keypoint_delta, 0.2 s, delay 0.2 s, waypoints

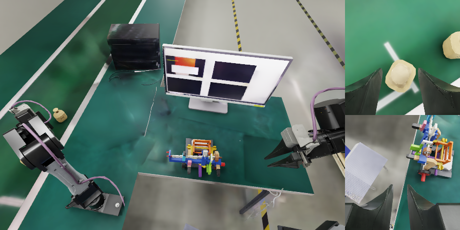R 287 534 236, -85 53 -4, -11 -10 99, 20. L -647 782 509, -67 48 56, 65 1 76, 52. Camera 869, 0 79 61, 100 0 0

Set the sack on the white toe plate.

R500499500499501504501502495 L502502499503500503497501496
